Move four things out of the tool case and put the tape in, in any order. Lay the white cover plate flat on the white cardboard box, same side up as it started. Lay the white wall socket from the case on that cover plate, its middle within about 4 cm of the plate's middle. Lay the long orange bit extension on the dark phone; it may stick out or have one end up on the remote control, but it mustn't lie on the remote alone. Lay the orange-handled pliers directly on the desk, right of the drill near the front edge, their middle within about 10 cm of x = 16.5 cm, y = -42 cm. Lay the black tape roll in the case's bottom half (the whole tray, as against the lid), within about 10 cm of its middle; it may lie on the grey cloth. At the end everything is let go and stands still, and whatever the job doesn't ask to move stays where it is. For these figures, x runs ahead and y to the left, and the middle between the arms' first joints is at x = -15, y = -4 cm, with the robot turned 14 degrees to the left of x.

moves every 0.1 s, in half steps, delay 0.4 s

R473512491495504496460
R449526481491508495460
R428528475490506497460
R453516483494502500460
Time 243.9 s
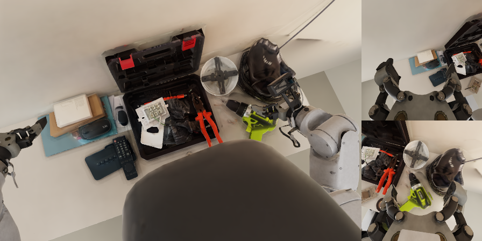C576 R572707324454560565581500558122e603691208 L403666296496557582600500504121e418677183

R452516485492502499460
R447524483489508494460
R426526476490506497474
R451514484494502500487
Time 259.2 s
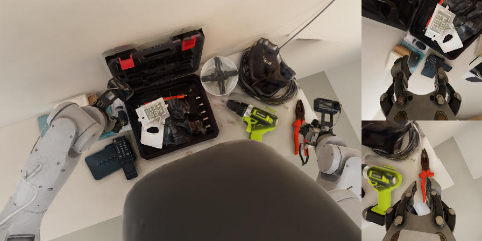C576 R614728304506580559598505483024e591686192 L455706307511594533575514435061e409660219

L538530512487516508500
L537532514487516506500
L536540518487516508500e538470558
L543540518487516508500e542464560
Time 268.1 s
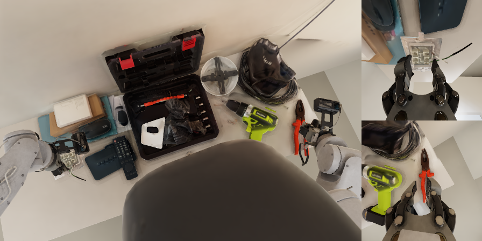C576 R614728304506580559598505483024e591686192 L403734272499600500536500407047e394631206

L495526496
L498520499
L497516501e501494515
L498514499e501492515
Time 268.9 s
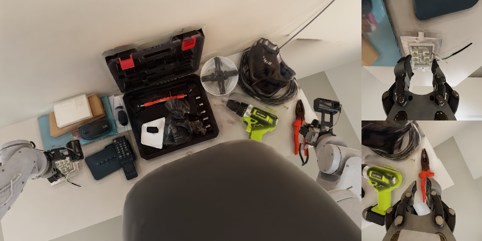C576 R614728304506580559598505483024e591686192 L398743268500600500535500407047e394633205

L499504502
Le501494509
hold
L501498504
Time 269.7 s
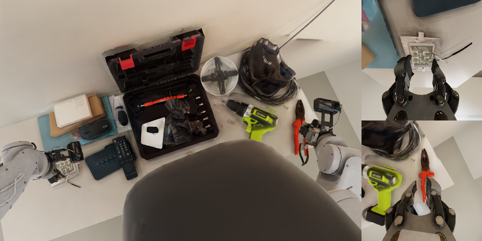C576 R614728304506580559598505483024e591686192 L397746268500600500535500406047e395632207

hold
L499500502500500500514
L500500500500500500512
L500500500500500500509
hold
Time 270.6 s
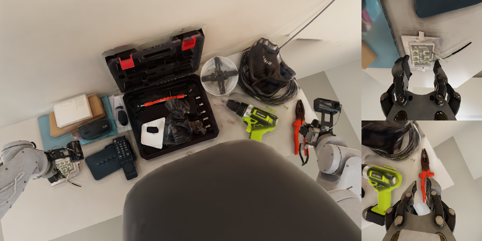C576 R614728304506580559598505483024e591686192 L397746268500600500535500406058e394632207

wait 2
L504472501500500500528
L508442502500500500528
L521442513502496501518
L537456521502490501500
L557476525501480498500
L566484530503472499500
L552492521500480500500
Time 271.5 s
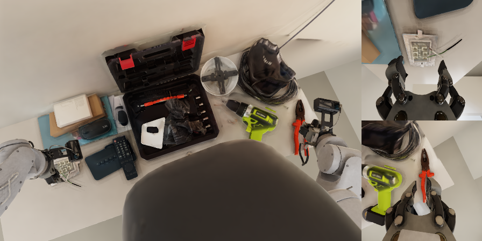C576 R614728304506580559598505483024e591686192 L398739268499600499536499407084e394630206

L552496521500484500500
L559498525500478500500
L569498527500478500500
L568500524500478500500
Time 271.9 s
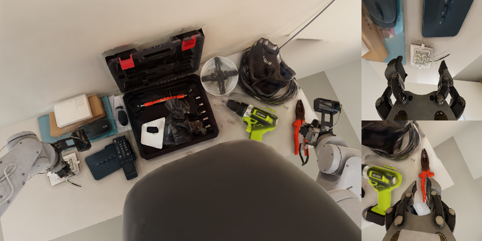C576 R614728304506580559598505483024e591686192 L408734273500600500551500414086e394628208

L572500525498478499500
L570500525498478499500
L569500527501478498500e518526535
L567500526501476498500e519528533
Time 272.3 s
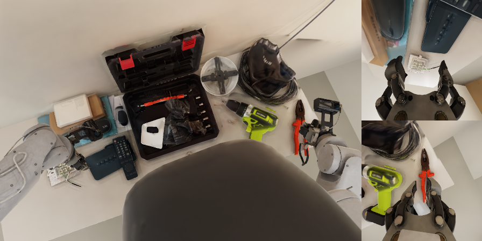C576 R614728304506580559598505483024e591686192 L420734278499600500565501424086e396630215

L570500525501476498500
L570500525500478500500
L570500525498476499500
L567500526498478499500
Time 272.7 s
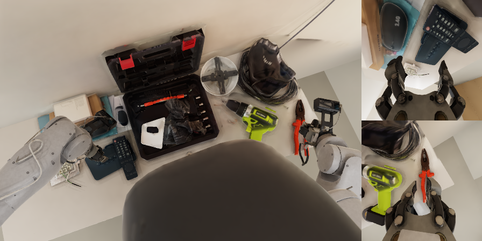C576 R614728304506580559598505483024e591686192 L433734283499600500578501437086e400633223

L565500527500478500500
L567500526500476500500
L568500524501476498500
L568502524501476498500
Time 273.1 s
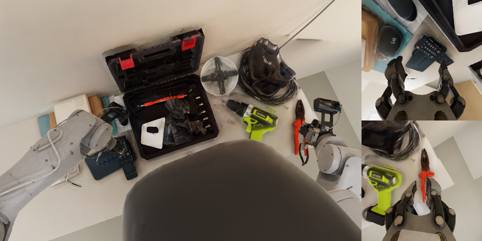C576 R614728304506580559598505483024e591686192 L447733288500600500588500453086e405637231

L567502526498476499500
L564500523498478499500
L541500515501486498500
L532500510501490498500
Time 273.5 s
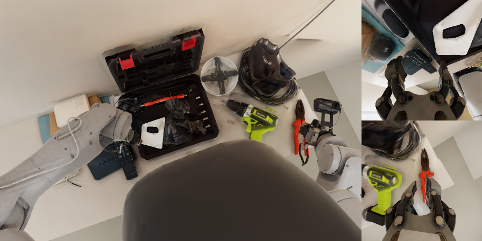C576 R614728304506580559598505483024e591686192 L460733293499600500595501470086e412641239

L530502512500488500500
L534500513500490500500
L526500511500492500500
L521500507500492500500
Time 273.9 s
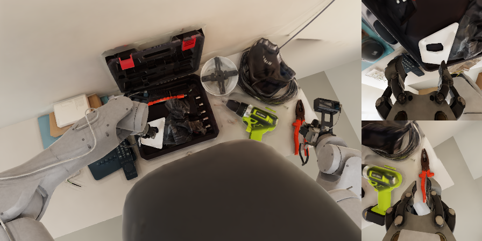C576 R614728304506580559598505483024e591686192 L471733297500600500599500483086e419644244

L517500506498494499500
L515502505498496499500
L513500504500494500500
L514500502
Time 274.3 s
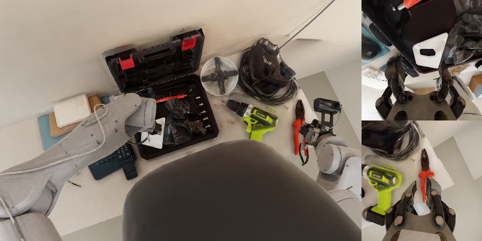C576 R614728304506580559598505483024e591686192 L476733300499600500600501490086e423645247

L515500505501496498500
L511500504
L506502502e504492506
Le504490506
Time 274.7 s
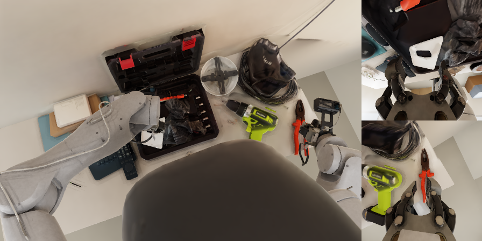C576 R614728304506580559598505483024e591686192 L479733301499600500600501494086e425646248

hold
hold
hold
hold
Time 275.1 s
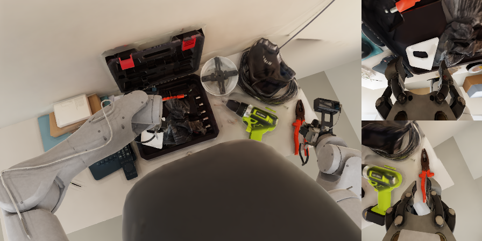C576 R614728304506580559598505483024e591686192 L481734301500600500600500496086e426646249

hold
L499504504499500496500
L499508508499498491500
L498518508499498491500
L496522505
L496522501
L500516500
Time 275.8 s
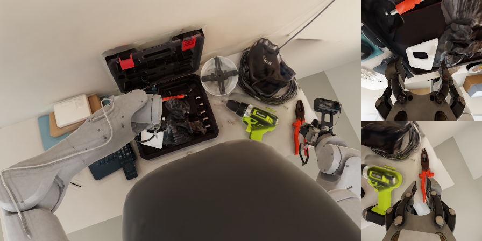C576 R614728304506580559598505483024e591686192 L481734302502600500600498495086e426645249

L501516498
L501514498
L501516498
L500514500
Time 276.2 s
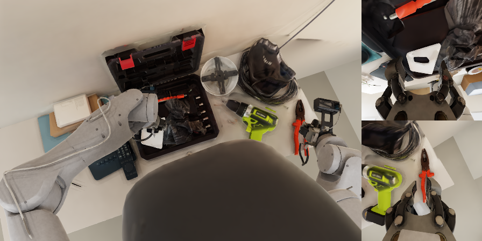C576 R614728304506580559598505483024e591686192 L480737303505600500600495496086e426648249

L501512498
L498508499
L499504497
hold
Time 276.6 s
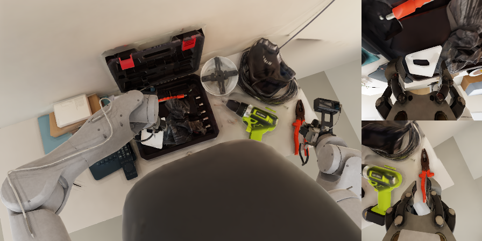C576 R614728304506580559598505483024e591686192 L480740303505600499600495496086e427649249

hold
hold
L499502497500500500472
L499502497500500500472
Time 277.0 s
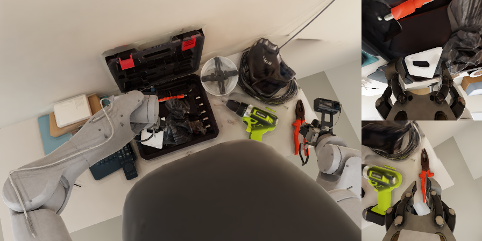C576 R614728304506580559598505483024e591686192 L480741303505600499600495496086e428649248

L500500500500500500482
L500500500500500500482
L500500500500500500482
hold
hold
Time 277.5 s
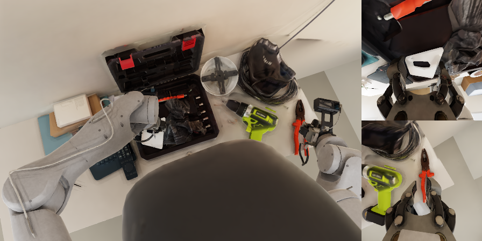C576 R614728304506580559598505483024e591686192 L480741303505600500600495496078e427649248

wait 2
L496470505
L493440508
L479436508502504501490
L466452502502508501490
L451468495503522503490
L444476497505534504490
L435482494504536506490
L428484494504536506490
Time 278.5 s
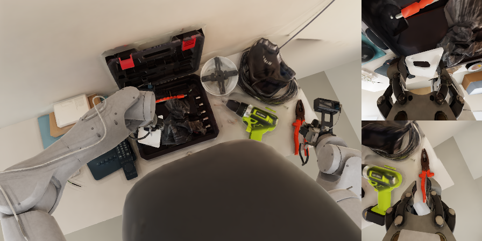C576 R614728304506580559598505483024e591686192 L477732303505600499600495494078e424644248

L453488495503522503490
L452488499503520503490
L442488498505532504490
L449490502505520504490
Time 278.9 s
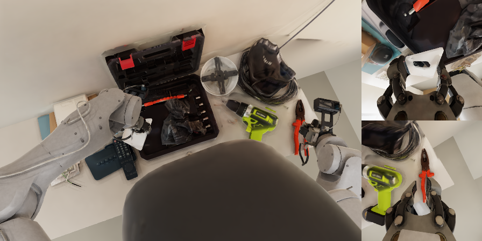C576 R614728304506580559598505483024e591686192 L466728301502600501595498470078e417639244

L451490503503522503490
L441488506503532503490
L449490507503520503490
L451490509505522504490
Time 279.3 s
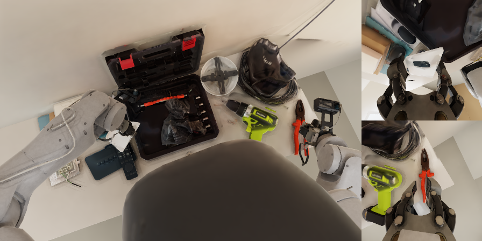C576 R614728304506580559598505483024e591686192 L455727300500600503588501453078e411635240

L441490513504532506490
L426490516504534506490
L426490520504536506490
L427490531504532506490
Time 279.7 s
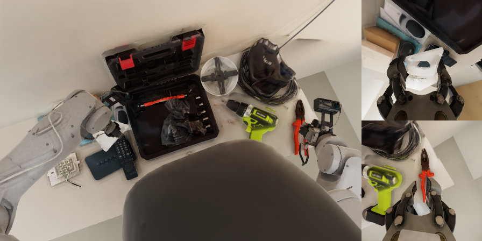C576 R614728304506580559598505483024e591686192 L445726300499600504578504437078e408632236

L434492542505528504490
L448494538505522504490
L452496539505524504490
L453498542503528503490
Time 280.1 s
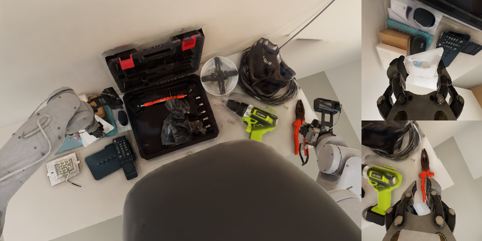C576 R614728304506580559598505483024e591686192 L432725303497600507558508419078e405630233

L457498535503520505490
L467504525503514503490
L473510519502514501490
L472512514501510503490
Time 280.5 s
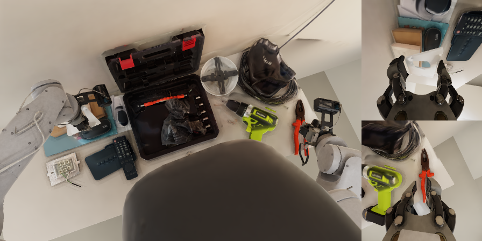C576 R614728304506580559598505483024e591686192 L421724311497599511540511409078e406629234

L484508512501506503490
L494510506
L496512505e510492514
L496512505e512488516
